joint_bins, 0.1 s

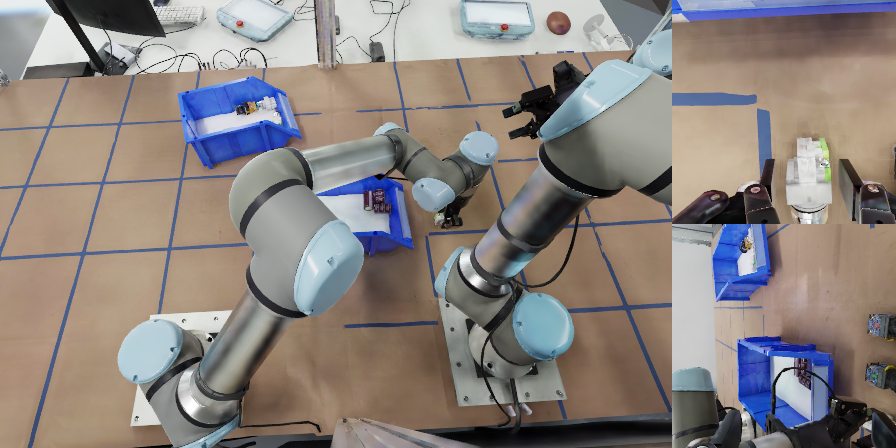R joints 45 -77 97 -59 -52 -63, 471 -419 257, 0 87 -50, 0 -50 -87, 87. L joints -143 -135 -75 -60 90 -142, 345 -298 32, -1 1 -100, 100 0 -1, 45. Camera -127 18 952, 46 -1 -89, -6 -100 -2

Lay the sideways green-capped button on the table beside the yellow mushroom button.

128 128 128 128 128 128 255 128 130 129 126 128 128 134
